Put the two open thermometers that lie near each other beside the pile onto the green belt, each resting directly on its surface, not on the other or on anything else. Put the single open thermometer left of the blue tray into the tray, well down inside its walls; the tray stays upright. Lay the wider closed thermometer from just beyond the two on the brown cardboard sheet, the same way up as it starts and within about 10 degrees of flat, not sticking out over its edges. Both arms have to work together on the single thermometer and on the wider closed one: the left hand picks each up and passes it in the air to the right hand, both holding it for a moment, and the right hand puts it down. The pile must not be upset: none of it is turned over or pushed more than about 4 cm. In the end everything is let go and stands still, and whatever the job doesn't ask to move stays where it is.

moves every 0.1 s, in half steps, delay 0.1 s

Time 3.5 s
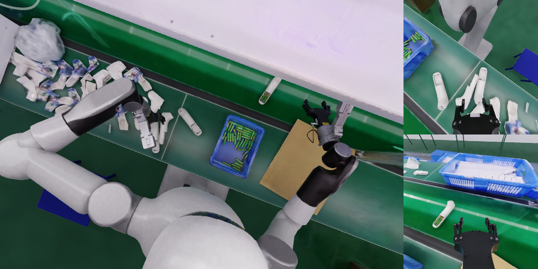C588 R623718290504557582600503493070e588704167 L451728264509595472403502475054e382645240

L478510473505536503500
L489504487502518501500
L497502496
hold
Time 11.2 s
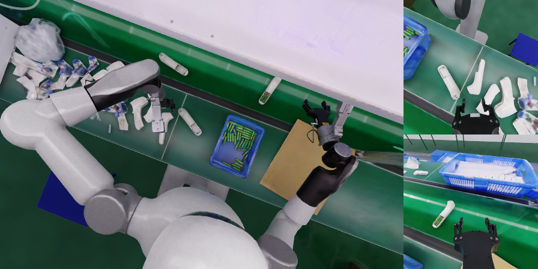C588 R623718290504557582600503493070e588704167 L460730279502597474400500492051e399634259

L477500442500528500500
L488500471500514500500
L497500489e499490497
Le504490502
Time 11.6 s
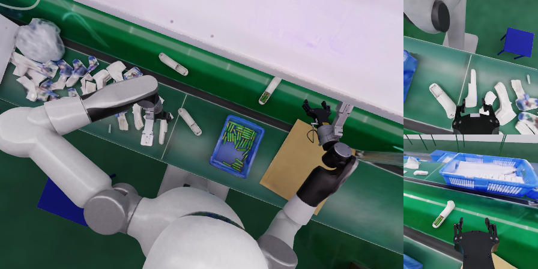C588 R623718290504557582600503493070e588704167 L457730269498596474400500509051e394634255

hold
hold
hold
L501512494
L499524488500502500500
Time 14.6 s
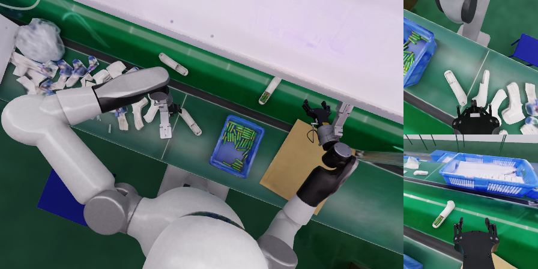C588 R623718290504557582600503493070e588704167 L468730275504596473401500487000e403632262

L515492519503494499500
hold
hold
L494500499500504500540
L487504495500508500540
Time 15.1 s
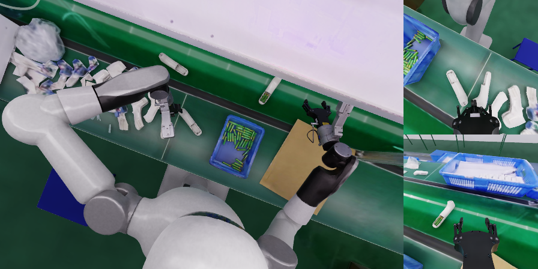C588 R623718290504557582600503493070e588704167 L470730276505596473401501484004e403632262

L476508489502514501540
L470510484502518501526
L467512480500518500513e487494491
L467512482500520500505e486496488
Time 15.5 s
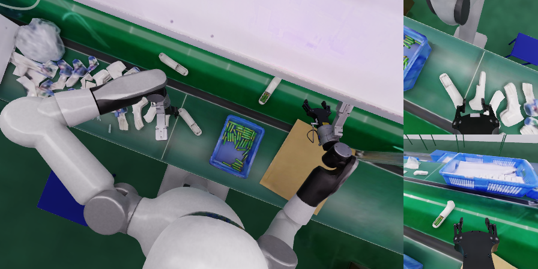C588 R623718290504557582600503493070e588704167 L465732274502596473400500494050e401632261

L466514487502518501500
L471518487502516501500
L480528487499510502500
L490536490497506501500
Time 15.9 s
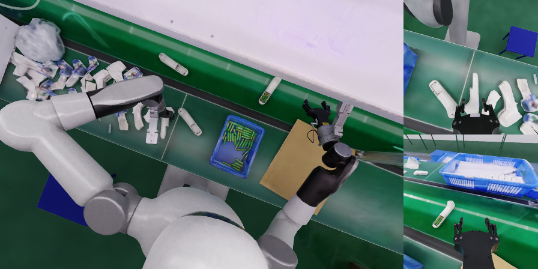C588 R623718290504557582600503493070e588704167 L459735271498597475400500506053e399632259

L494542494
L496544495
L496542498e504528505
L496538498e503530504
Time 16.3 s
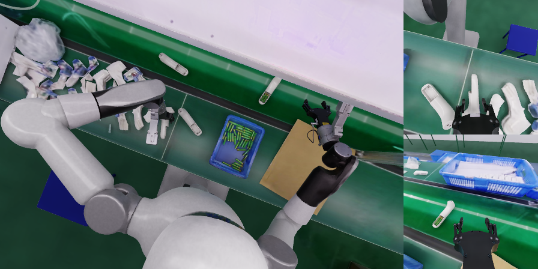C588 R623718290504557582600503493070e588704167 L458743271498597474400500509053e401635261

L499530497
L499524497
L500512500502500501460
L500504500502500501460
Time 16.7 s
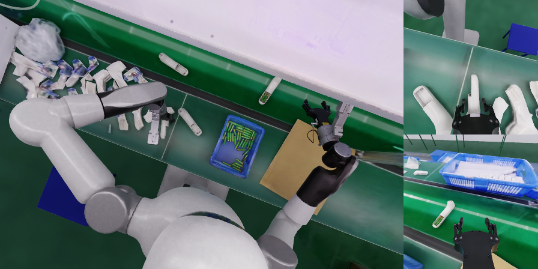C588 R623718290504557582600503493070e588704167 L458748270498596474400500508048e401639261

L501500498500500500460
L500500500500500500466
L500500500500500500466
L500500500500500500466
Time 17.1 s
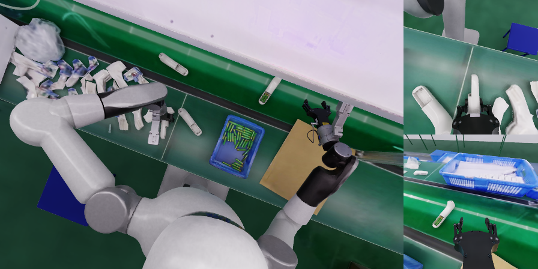C588 R623718290504557582600503493070e588704167 L458748270498597474400500508035e401639261

L502486501
L502474501
L511454513501496498490
L516440520501494498490
L533432536503486499490
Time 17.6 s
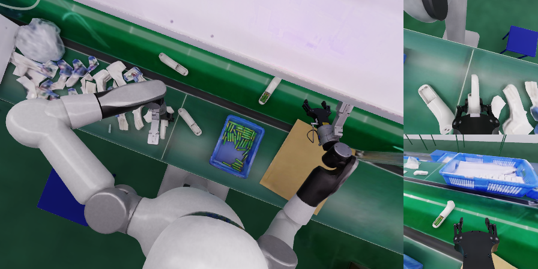C588 R623718290504557582600503493070e588704167 L459742271498596473400499507035e401637261

L545432547503478499490
L561444564503466499490
L570456576503458499490
L578474583503452499490e567474536
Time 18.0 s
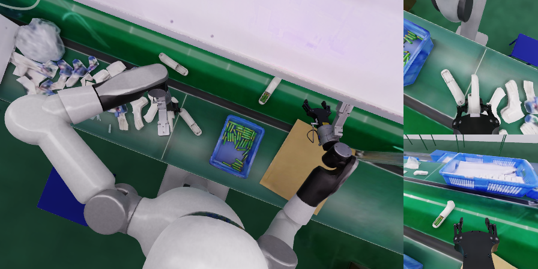C588 R623718290504557582600503493070e588704167 L468731280503596473401499486035e405633263

L581488586503448499490e576480536
L577496589503448504490
L581500586501446503490
L584502581500446500490
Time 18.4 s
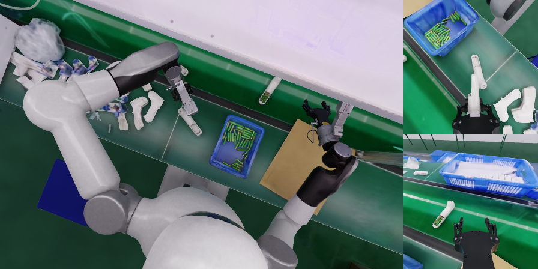C588 R623718290504557582600503493070e588704167 L485728297513596477414500450035e419631270

L583504583500446500490
L577514577502454501490
L572524568502462501490
L561540555500474500490
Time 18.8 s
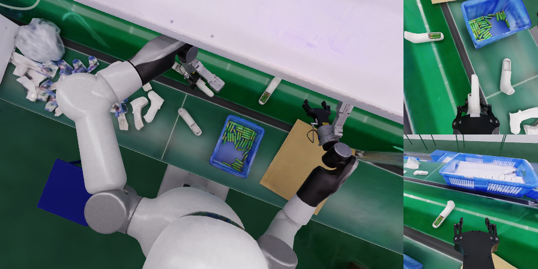C588 R623718290504557582600503493070e588704167 L499729311519597483434500424035e433635274

L551552548500484500490
L536560531500494500490
L526560519
L513550509
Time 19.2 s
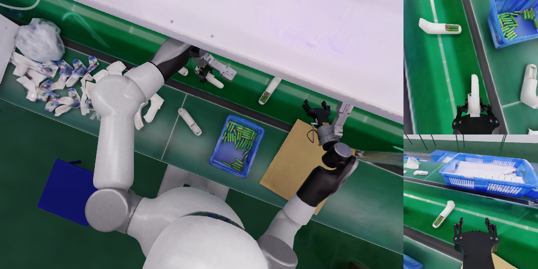C588 R623718290504557582600503493070e588704167 L510739322522597486445500417035e449646275

L507542504
L504528502
L502520501
L501510503500500500518
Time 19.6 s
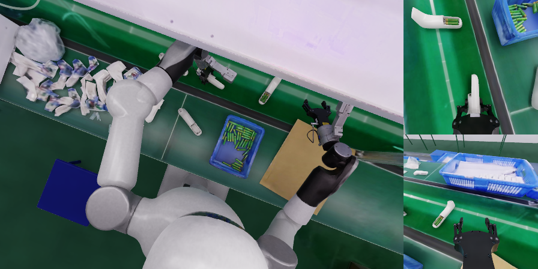C588 R623718290504557582600503493070e588704167 L511746323522597485445500417035e455652273

L501504503500500500518
L502500501500500500516e506490501
Le504490502
L495498504
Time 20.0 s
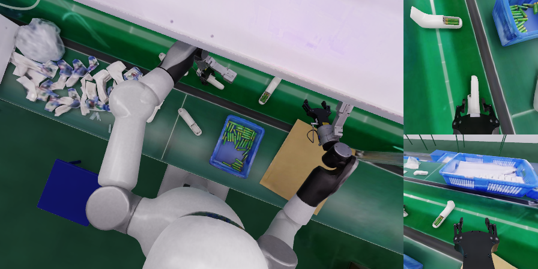C588 R623718290504557582600503493070e588704167 L511748322522596485445499416051e456653273

L498498504
hold
hold
hold
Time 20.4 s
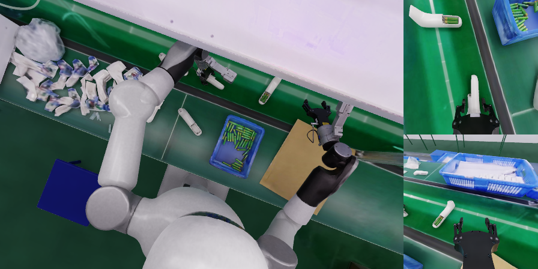C588 R623718290504557582600503493070e588704167 L511748322522597485445499417052e457652273

hold
hold
hold
L501484498
L501468498
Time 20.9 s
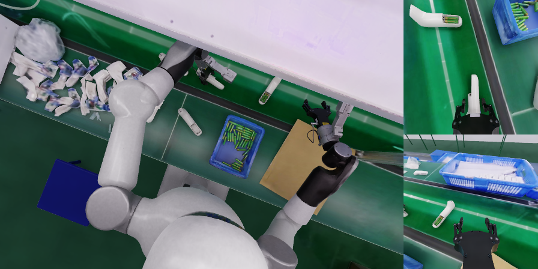C588 R623718290504557582600503493070e588704167 L511747322521597485445499417052e455651273

L491446495502490496500
L480436487502482492500
L456432476504470484500
L439438465505460478500
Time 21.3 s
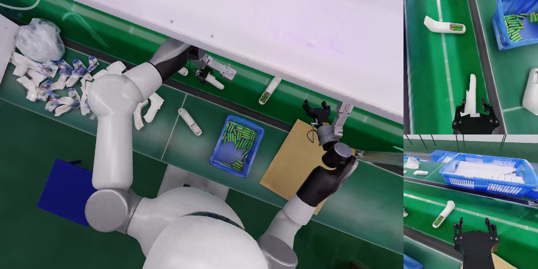C588 R623718290504557582600503493070e588704167 L509737320526596489453503412052e442642274

L416454453505452473505
L408470446506446472505
L402490441504442471500
L403502439505442469500
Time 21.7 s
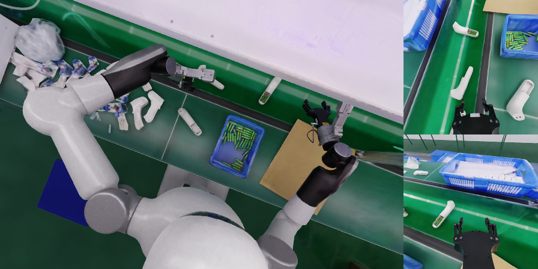C588 R623718290504557582600503493070e588704167 L493730312545589508489514402056e408637265

L401512435504442471500
L398516432503442472500
L400516433504442471500
L399520430503440470500
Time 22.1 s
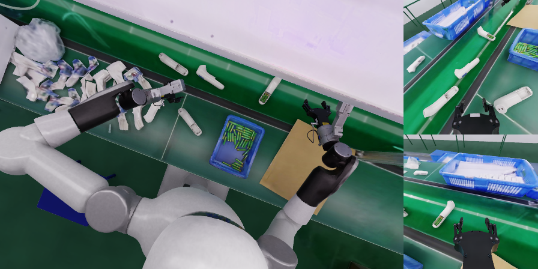C588 R623718290504557582600503493070e588704167 L475730302555576534533518407056e383641241

L396522431502440471500
L397522429502442471500
L403522435503446474500
L411522437501450478500e493472467
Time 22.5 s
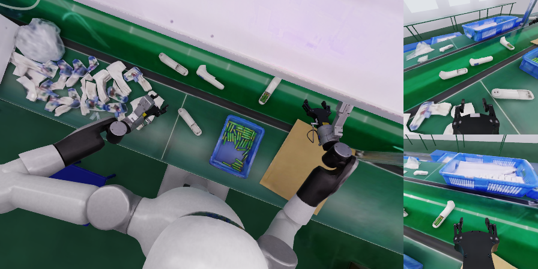C588 R623718290504557582600503493070e588704167 L458732292552563558568511427056e373640220

L433518451501462482500e500474496
L451520456498474487500
L475512475498486495500
L490508488
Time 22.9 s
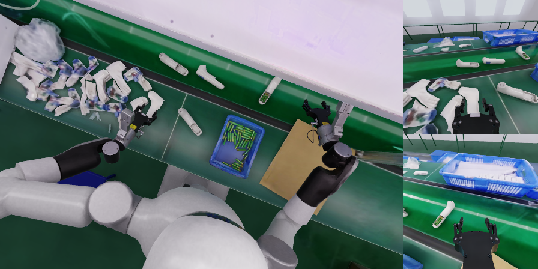C588 R623718290504557582600503493070e588704167 L443735283541555573587501451056e373636216

L502502496
L502502496
L502502496
hold
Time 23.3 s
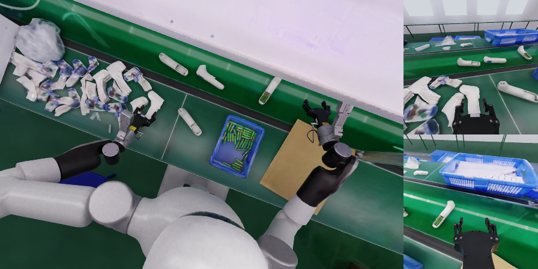C588 R623718290504557582600503493070e588704167 L442735282540555573588501452056e373636216

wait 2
L498512495490500506500
L496526491481498510500
L497530494478496511500
L498536495478496511500
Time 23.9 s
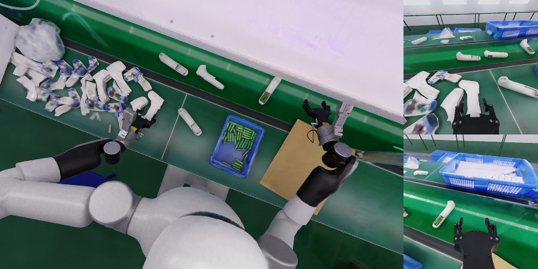C588 R623718290504557582600503493070e588704167 L441740280536565567588500453056e373636216

L502534501490500506500
L504532505
L499530502
L499524497
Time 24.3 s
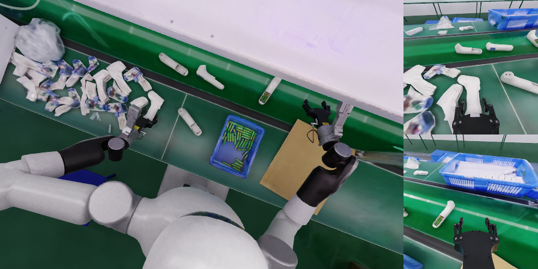C588 R623718290504557582600503493070e588704167 L442746280533570564588500453056e374638221

L497512501497498501460
L497506501497498501460
L498502504500500500460
L497502501500500500460
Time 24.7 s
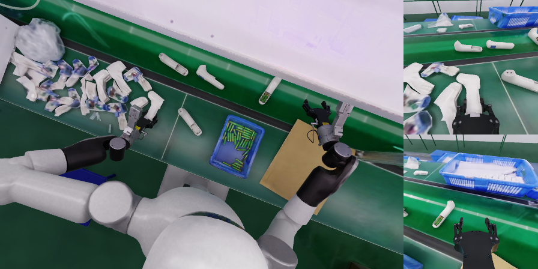C588 R623718290504557582600503493070e588704167 L442748279533570563588500453043e374640224

L497502501499500502460
L497500501499500502460
hold
hold
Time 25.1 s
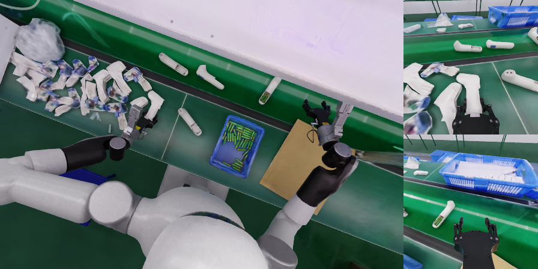C588 R623718290504557582600503493070e588704167 L442749279533571563588500453043e374640224

hold
L500488504
L503476506
R481498501498498499492 L518454514503504499490
R462496503496498500492 L533438520504510497490
